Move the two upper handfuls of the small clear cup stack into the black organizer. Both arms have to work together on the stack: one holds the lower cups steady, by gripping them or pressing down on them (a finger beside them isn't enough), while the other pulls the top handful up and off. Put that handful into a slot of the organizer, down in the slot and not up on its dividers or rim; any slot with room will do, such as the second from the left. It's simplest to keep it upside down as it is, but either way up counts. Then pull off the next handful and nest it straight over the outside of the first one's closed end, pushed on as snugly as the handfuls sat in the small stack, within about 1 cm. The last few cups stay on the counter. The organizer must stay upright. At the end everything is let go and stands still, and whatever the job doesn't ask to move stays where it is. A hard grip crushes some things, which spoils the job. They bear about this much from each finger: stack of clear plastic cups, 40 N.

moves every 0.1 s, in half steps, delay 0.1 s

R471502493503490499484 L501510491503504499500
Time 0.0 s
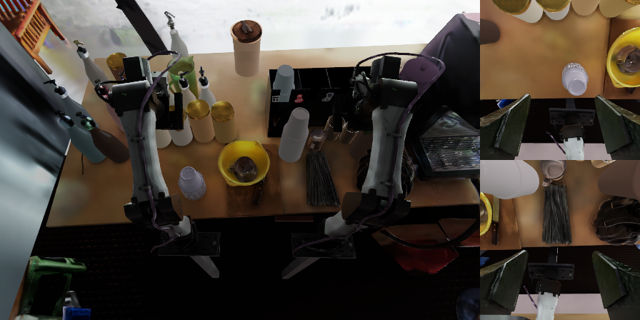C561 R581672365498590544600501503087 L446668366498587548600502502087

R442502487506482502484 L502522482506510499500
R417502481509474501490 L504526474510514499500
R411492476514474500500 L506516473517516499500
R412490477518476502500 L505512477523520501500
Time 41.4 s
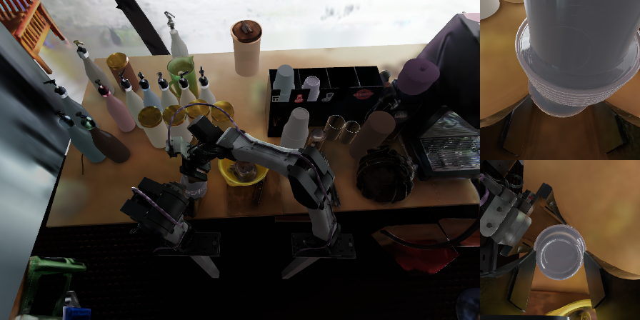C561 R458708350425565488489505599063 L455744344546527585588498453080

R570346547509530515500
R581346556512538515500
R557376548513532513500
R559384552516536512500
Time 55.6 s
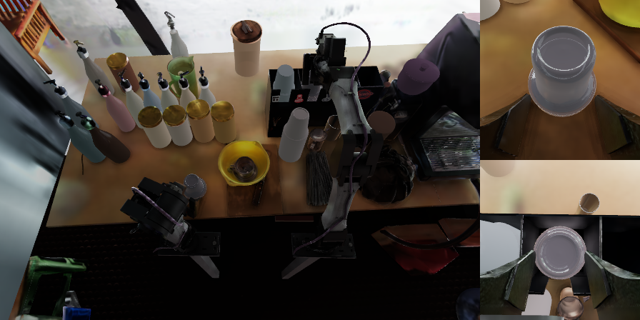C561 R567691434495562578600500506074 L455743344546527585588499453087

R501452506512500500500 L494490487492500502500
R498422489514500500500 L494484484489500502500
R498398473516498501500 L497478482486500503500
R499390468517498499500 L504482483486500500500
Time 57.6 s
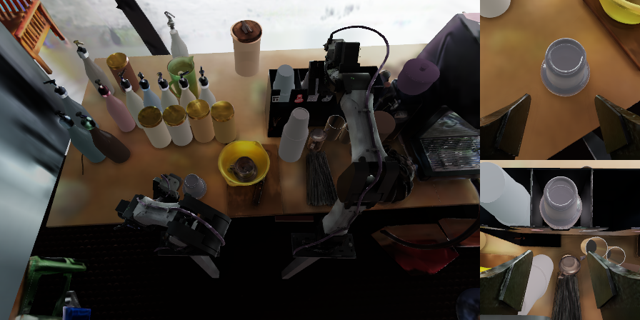C561 R568674412495562579600500506073 L451729338539546580589503455087

R500476514510500499500 L504490493494498491500
R501488510 L503494495495498492500
R500492507 L502494497497498493500
R501500506 L501496498496498495500
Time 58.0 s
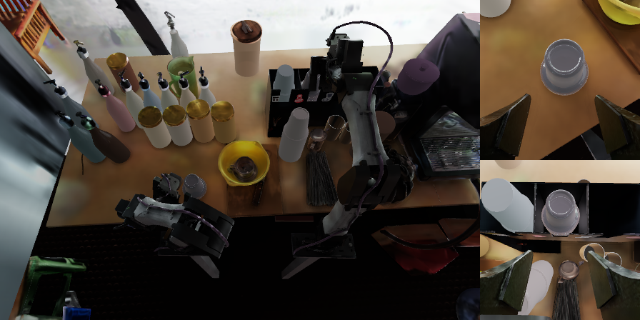C561 R568670413495556582600500506073 L451728337539547579589502455087

R501506503 L501496498496498495500
R501508503 L501496498
R502508501
R502508501
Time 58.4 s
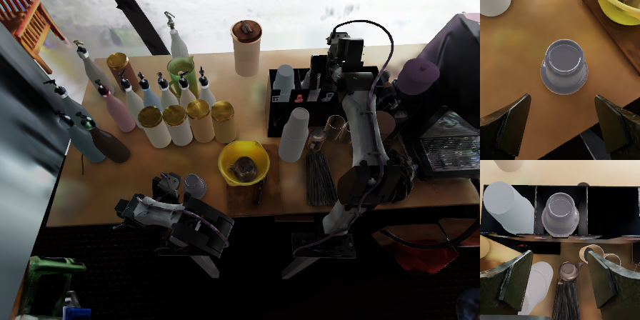C561 R568669414495556583600500506073 L451728337539547579590501455087

R502508501
R502510501
R501508503
R499508502
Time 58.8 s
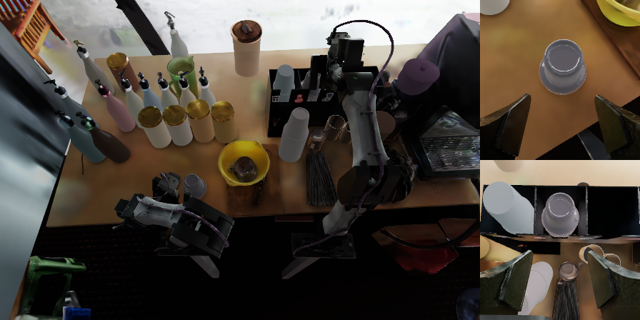C561 R568669414495556583600499506073 L451728337539547579590499456087

R499508502
R500508500
R500506500
R500504500
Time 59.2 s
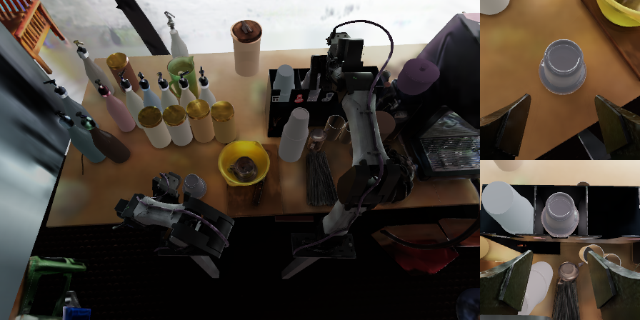C561 R568670414495556582600499506073 L451728337539547579590499456087

R500504500
hold
hold
hold
hold
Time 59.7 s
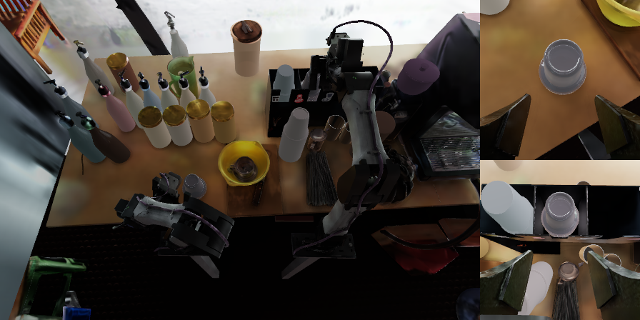C561 R568670414495557582600500506073 L451728337539547579590499456087

hold
hold
hold
hold
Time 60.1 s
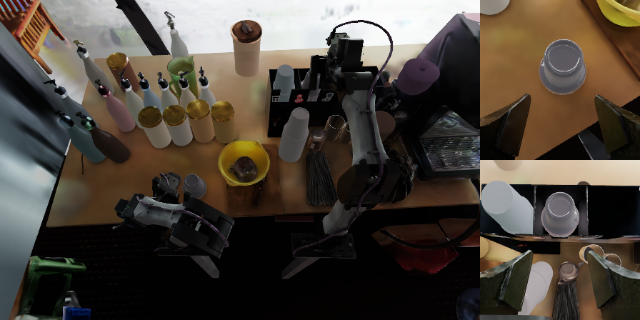C561 R568670414495557582600500506073 L451728337539547579590499456087

hold
hold
hold
hold
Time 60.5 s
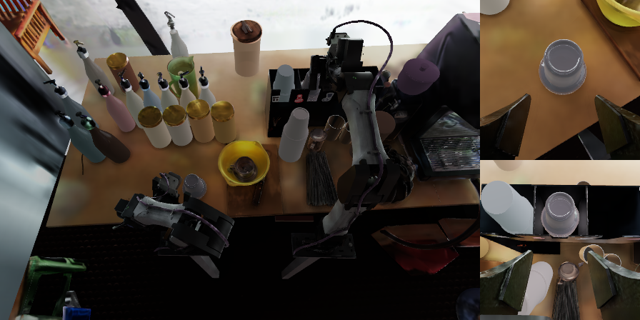C561 R568670414495557582600500506073 L451728337539547579590499456087

hold
hold
hold
hold
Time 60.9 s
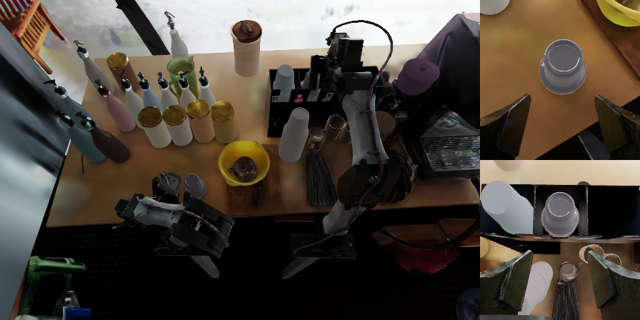C561 R568670414495557582600500506073 L451728337539547579590499456087

done
